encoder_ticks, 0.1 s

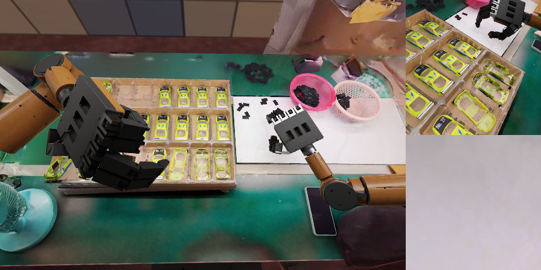R joints 128 -59 5 88 119 71 99, 538 -301 22, 25 -7 -97, -94 21 -26, 63, tips -97 -75 148, -114 -138 155, -89 -155 152, -37 -90 43, -19 -109 34. L joints -143 -57 -48 65 -159 -99 -58, 305 167 357, 1 -49 -87, -26 -84 47, 67, tips -95 70 152, -115 140 154, -91 159 152, -37 90 43, -19 109 34. Camera 180 44 776, 41 -4 -91, -3 -100 3
3505,1380,2109,3047,3397,2852,3176,63,-97,-75,148,-114,-138,155,-89,-155,152,-37,-90,43,-19,-109,34,423,1404,1500,2788,237,917,1389,67,-95,70,152,-115,140,154,-91,159,152,-37,90,43,-19,109,34

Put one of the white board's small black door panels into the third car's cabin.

3494,1381,2108,3064,3392,2865,3167,62,-96,-75,148,-114,-138,154,-89,-155,152,-37,-90,43,-19,-109,35,423,1404,1500,2788,237,917,1389,66,-95,71,152,-115,140,154,-91,159,152,-37,91,43,-19,109,34
